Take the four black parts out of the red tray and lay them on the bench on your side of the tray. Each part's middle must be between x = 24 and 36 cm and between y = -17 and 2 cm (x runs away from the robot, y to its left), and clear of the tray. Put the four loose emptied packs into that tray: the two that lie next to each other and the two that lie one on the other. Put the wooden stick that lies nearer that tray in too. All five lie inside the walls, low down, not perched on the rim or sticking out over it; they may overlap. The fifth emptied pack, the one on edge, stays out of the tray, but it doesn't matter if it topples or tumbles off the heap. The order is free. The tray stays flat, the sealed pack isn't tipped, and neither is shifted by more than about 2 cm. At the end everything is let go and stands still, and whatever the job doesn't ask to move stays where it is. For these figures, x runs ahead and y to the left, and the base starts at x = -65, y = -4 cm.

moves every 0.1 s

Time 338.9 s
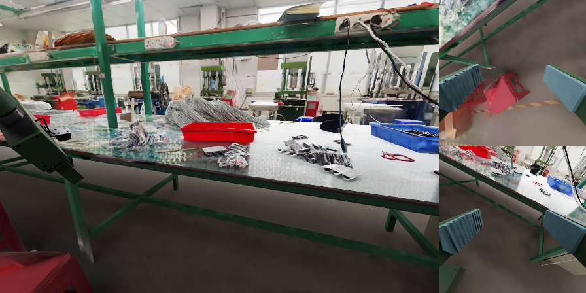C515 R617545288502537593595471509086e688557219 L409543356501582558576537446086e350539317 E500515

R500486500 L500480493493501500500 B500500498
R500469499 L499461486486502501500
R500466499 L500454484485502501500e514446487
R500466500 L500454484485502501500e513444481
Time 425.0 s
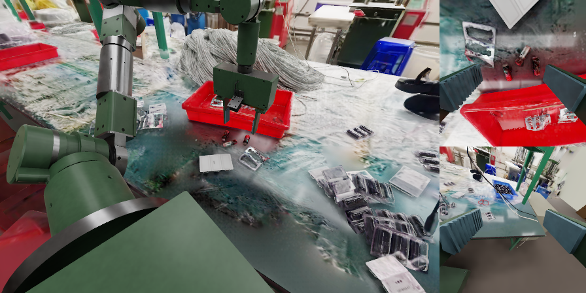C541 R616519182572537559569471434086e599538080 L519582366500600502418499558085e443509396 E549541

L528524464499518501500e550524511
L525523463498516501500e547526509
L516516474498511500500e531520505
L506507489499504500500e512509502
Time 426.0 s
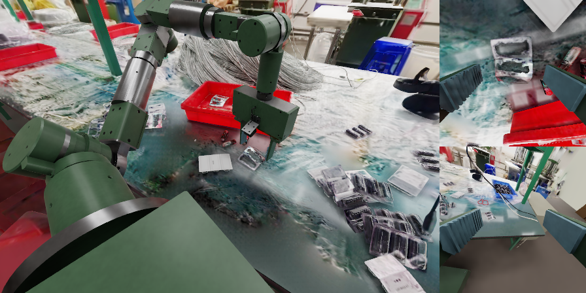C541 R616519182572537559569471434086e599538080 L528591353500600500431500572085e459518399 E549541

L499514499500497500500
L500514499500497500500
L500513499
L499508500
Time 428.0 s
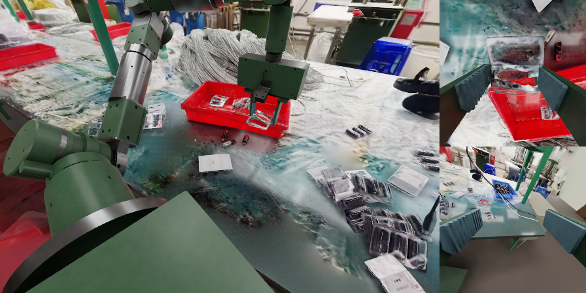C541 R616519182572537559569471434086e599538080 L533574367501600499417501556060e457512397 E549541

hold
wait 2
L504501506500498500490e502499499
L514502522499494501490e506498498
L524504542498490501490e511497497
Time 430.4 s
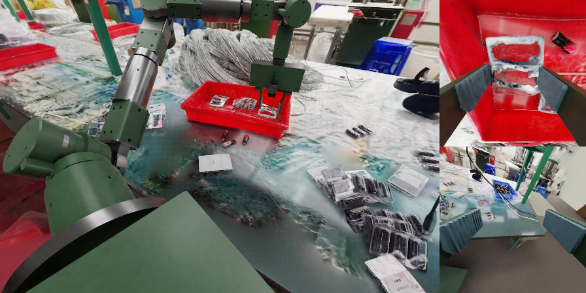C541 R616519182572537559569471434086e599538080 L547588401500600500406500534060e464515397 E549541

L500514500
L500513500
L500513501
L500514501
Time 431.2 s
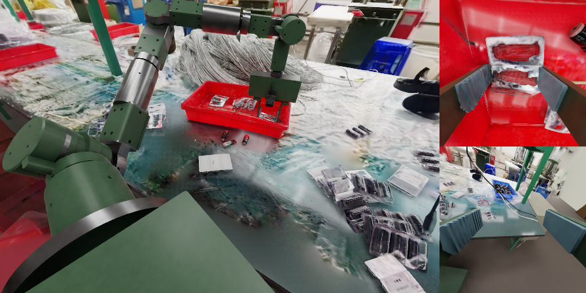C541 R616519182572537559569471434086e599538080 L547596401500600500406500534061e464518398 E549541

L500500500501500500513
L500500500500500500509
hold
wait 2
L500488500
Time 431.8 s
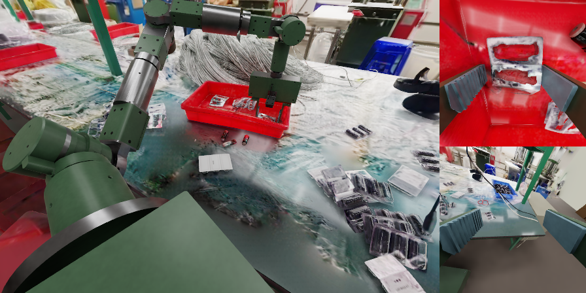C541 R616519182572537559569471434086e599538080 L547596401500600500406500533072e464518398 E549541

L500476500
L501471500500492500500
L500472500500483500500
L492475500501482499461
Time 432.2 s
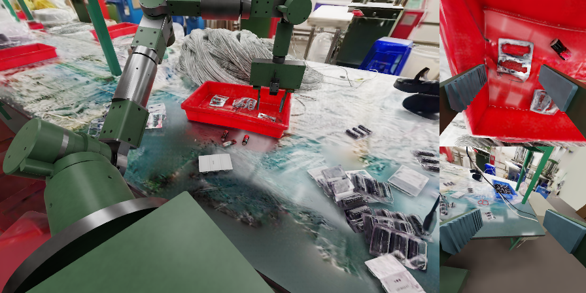C541 R616519182572537559569471434086e599538080 L546585401501600500402501517063e463513396 E549541

L485477501501482500461
L480480502500482500478
L478483502500482499500
L487490501500490500500
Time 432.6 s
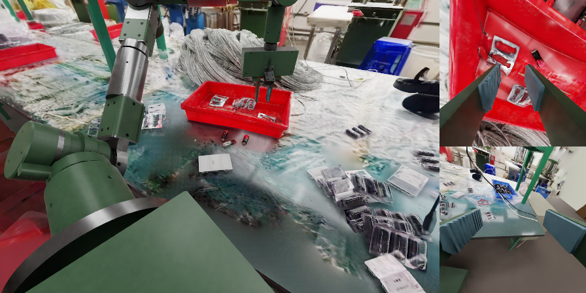C541 R616519182572537559569471434086e599538080 L538577402501600501400501491033e456508395 E549541

L497497500
hold
hold
hold
L499500500500498500500e498500501
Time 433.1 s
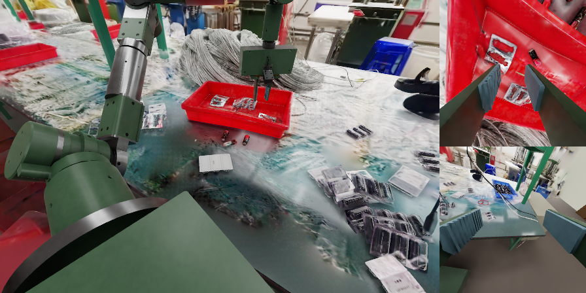C541 R616519182572537559569471434086e599538080 L538576402501600501401501490033e455508395 E549541

L495500501500493500500e494501501
L490501502500487500500e490501502
L487501501500482500500e486502503
L485502501500479500500e484502503
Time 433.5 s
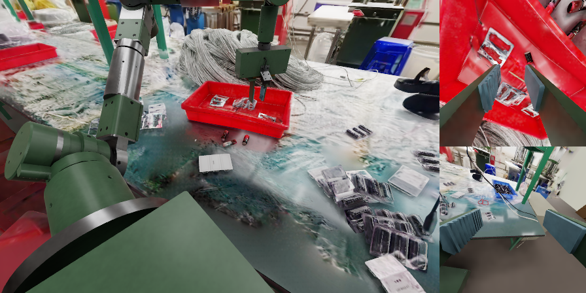C541 R616519182572537559569471434086e599538080 L534577402500600501405500468033e451509396 E549541

L483502501500478500500e482502503
L484501501500478499500e482502502
L486502501500481499500e484502502
L489502501500486500500e489502502
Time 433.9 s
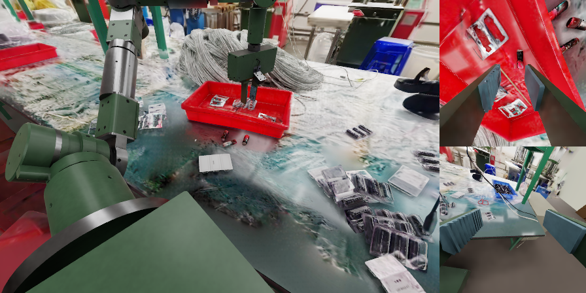C541 R616519182572537559569471434086e599538080 L527578403500600500420500441033e445509397 E549541

L494500500500491500500e494502501
L498500500500497500500e498501500
hold
hold
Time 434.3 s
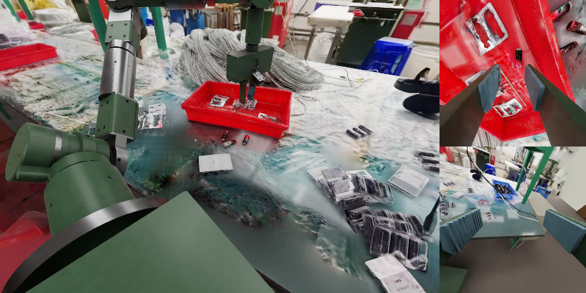C541 R616519182572537559569471434086e599538080 L526579403500600500423500436033e444510397 E549541

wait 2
L498505500
L497511499500499500500
L497513499
L496513500500499500500
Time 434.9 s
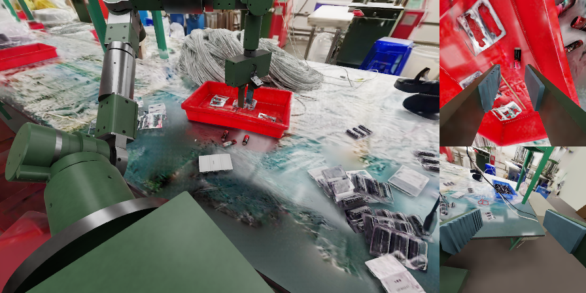C541 R616519182572537559569471434086e599538080 L525583402500600501423501436033e442512398 E549541

L496512500
L497512499499499500500
L497513499
L496514500500498500500
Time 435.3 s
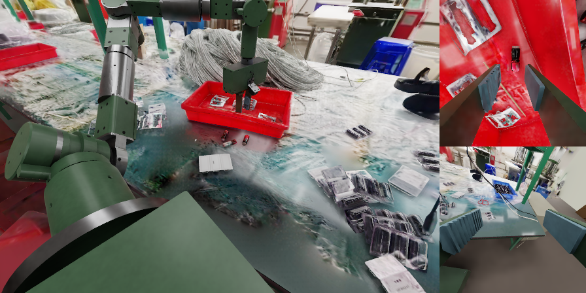C541 R616519182572537559569471434086e599538080 L523588402500600500424500435033e441514399 E549541

L497513500
L497512499
L498508500
L500504500
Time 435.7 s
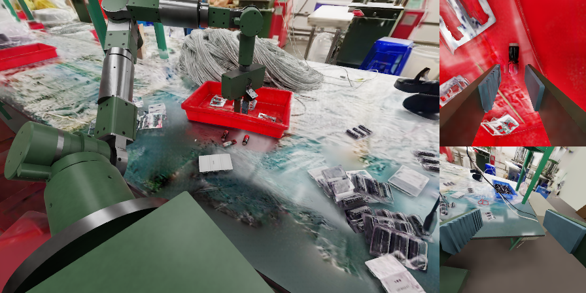C541 R616519182572537559569471434086e599538080 L522592402500600500425500434033e440516400 E549541

L500508500
L500513500
L500511500
L500506500
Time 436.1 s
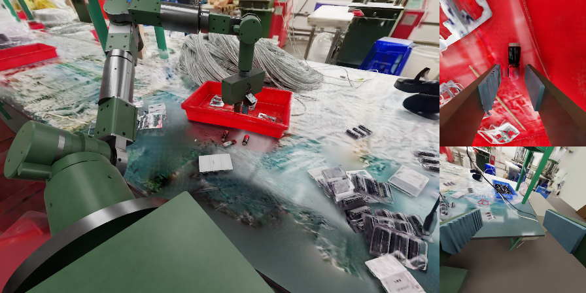C541 R616519182572537559569471434086e599538080 L523596402500600500425500434033e440518401 E549541

L500504500
L500502500500499500467
L500500500500499500467
L500500500500500500483
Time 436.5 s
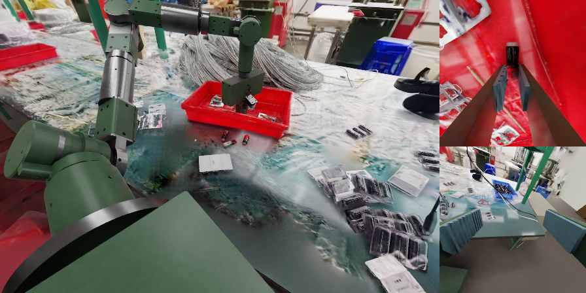C541 R616519182572537559569471434086e599538080 L522597402500600500425500434015e440517401 E549541

L500500500500500500485
L500500500500500500485
L500500500500500500485
L500479500
L500459500
L500452501
L500452500
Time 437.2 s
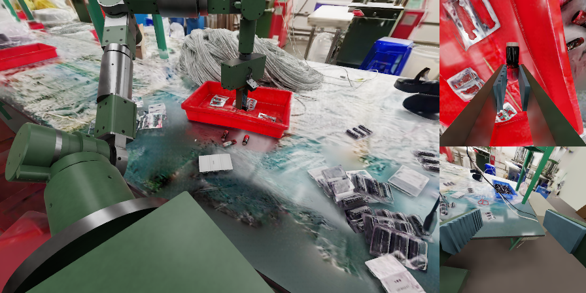C541 R616519182572537559569471434086e599538080 L522582402500600500426500433015e439513398 E549541

L501473500
L501494500
hold
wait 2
L502499496500503500490e501500500
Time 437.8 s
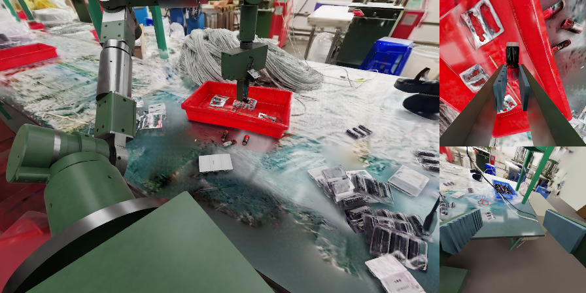C541 R616519182572537559569471434086e599538080 L522577402501600500425501434015e440510397 E549541

L507499486500513500490e506499500
L514499473500524500490e512498499
L517500463501532500490e517497498
L518501456501538500490e520497498
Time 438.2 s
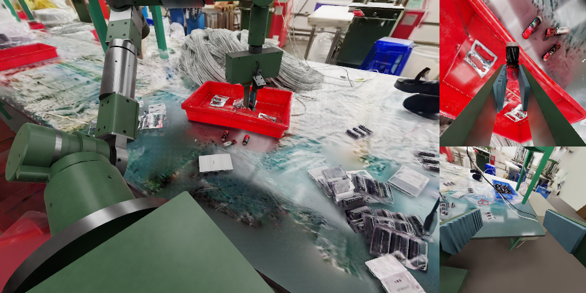C541 R616519182572537559569471434086e599538080 L528577389501600501405501469015e445509396 E549541

L517501452500540500490e522498498
L513502453500538500490e521499498
L509503459500534500490e519500498
L506502468499527501490e516500498
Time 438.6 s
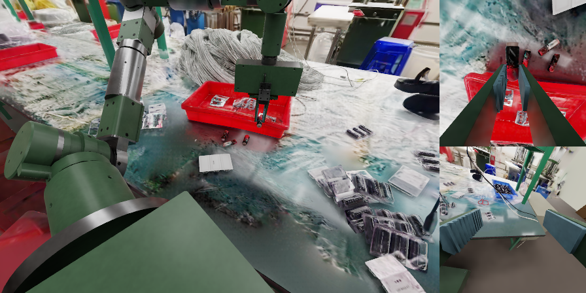C541 R616519182572537559569471434086e599538080 L533577372501600500402501519015e453509396 E549541

L503501481500516501490e510500499
L501501493500505500490e504500500
hold
hold
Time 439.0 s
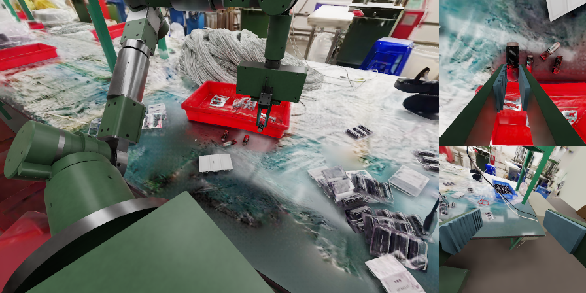C541 R616519182572537559569471434086e599538080 L533578367500600500405500533015e456509395 E549541

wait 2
L500506500
L501511500
L501513500
L500514500
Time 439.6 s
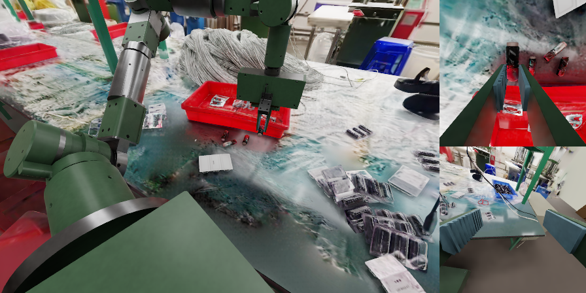C541 R616519182572537559569471434086e599538080 L534582366500600500406500533015e456511396 E549541

L500514501
L500514501
L500509500
L500509500
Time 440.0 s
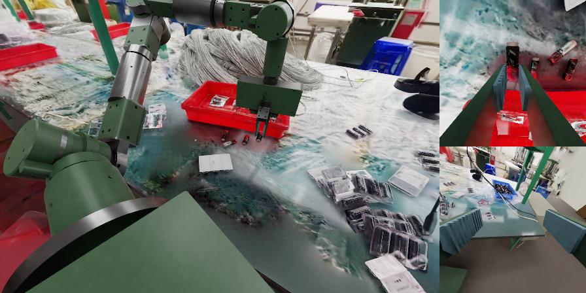C541 R616519182572537559569471434086e599538080 L534588367500600500406500533015e457513397 E549541

L500512500
L500514500
L500514500
L500512501
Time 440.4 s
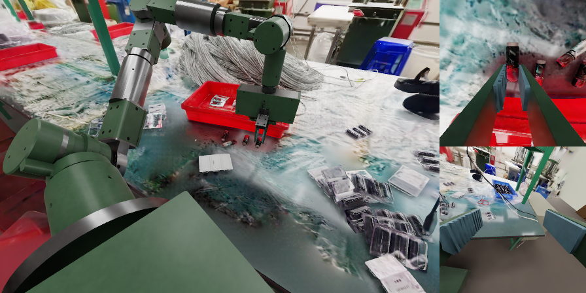C541 R616519182572537559569471434086e599538080 L534593367500600500406500534015e457515398 E549541

L500511501
L500510500
L500507500
L500505500
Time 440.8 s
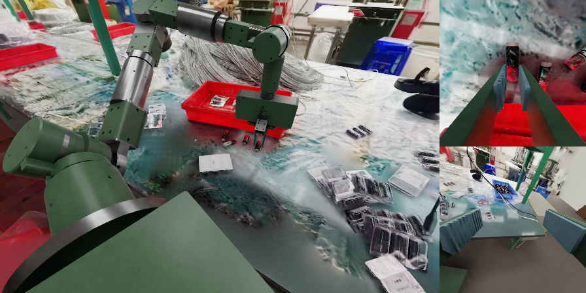C541 R616519182572537559569471434086e599538080 L534597367500600500406500534015e458517399 E549541

L500502500500500500514
L500500500500500500510
L500500500500500500505
hold
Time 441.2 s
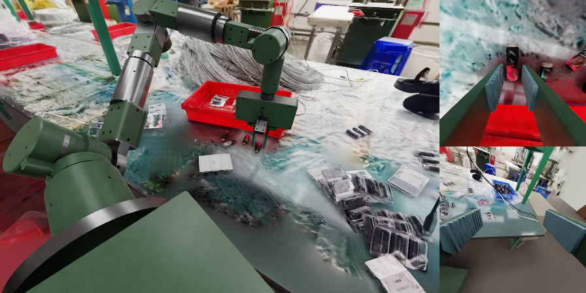C541 R616519182572537559569471434086e599538080 L534597367500600500406500534025e458517399 E549541

hold
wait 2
L500482500
L500465500
L500477500
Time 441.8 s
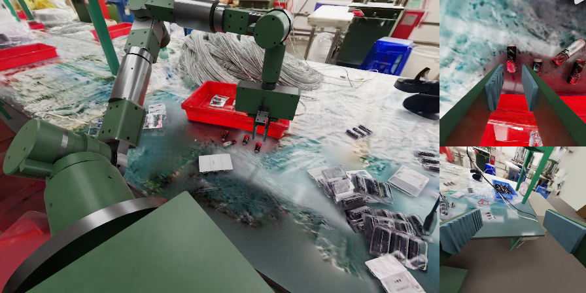C541 R616519182572537559569471434086e599538080 L533591367500600499405500533025e457515398 E549541

L500494500
hold
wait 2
L493485501
L485470502
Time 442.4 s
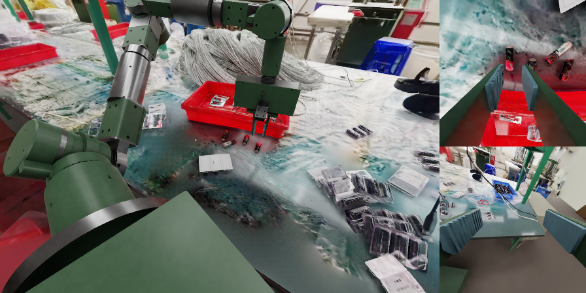C541 R616519182572537559569471434086e599538080 L531585367500600500406500533025e454512397 E549541

L473467505501500499540
L462469508501500499540
L459469509500500500540
L459469509500500500524
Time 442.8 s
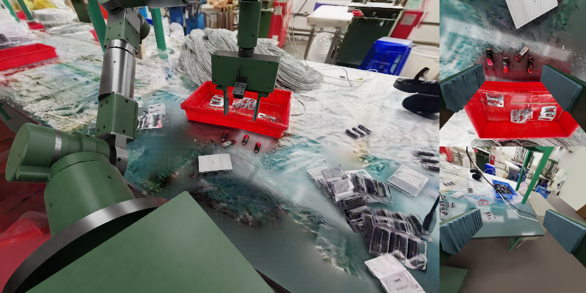C541 R616519182572537559569471434086e599538080 L516571370500600500406500533080e439511397 E549541

L459470508500500500508
L459470508
L459470508
L459470508
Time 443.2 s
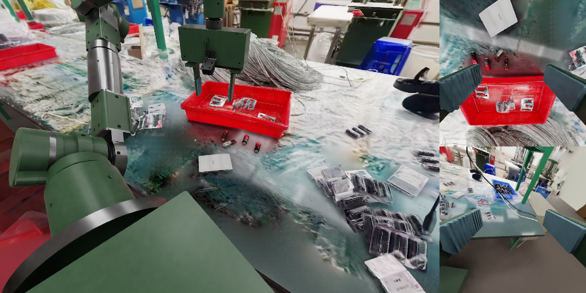C541 R616519182572537559569471434086e599538080 L497558374499600500406499534085e424512396 E549541

L459470508
L458470508
L477483505
L495495501
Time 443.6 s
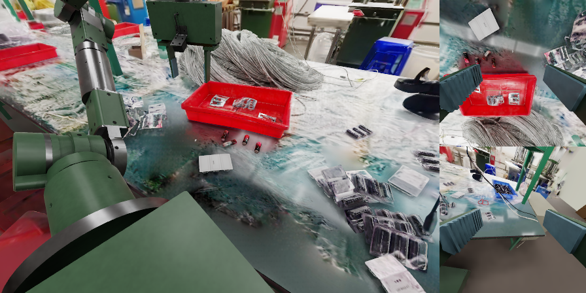C541 R616519182572537559569471434086e599538080 L484549377500600500406500533085e414514394 E549541

L500499500
hold
hold
hold
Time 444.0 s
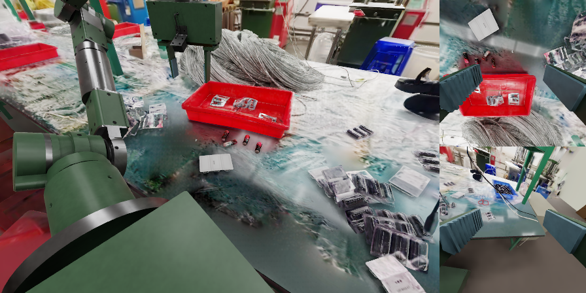C541 R616519182572537559569471434086e599538080 L484549377500600500406500533085e414514394 E549541

hold
hold
hold
hold
